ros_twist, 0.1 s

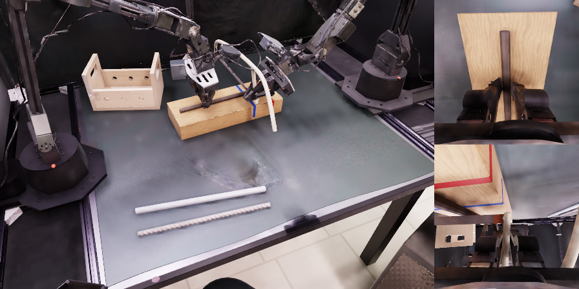R 38 -37 91, 5 88 -47, -99 9 5, 2. L 92 68 64, 0 -14 -99, 100 2 0, 12. Camera -619 305 596, 68 -26 -68, -36 -93 -1

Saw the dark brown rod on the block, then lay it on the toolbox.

right_twist: {linear: {x: -0.059, y: -0.005, z: -0.007}, angular: {x: 0.04, y: 0.12, z: -0.10}}
right_gripper: {position: 0.000}
left_twist: {linear: {x: 0.000, y: 0.000, z: 0.000}, angular: {x: 0.00, y: 0.00, z: 0.00}}
left_gripper: {position: 0.000}
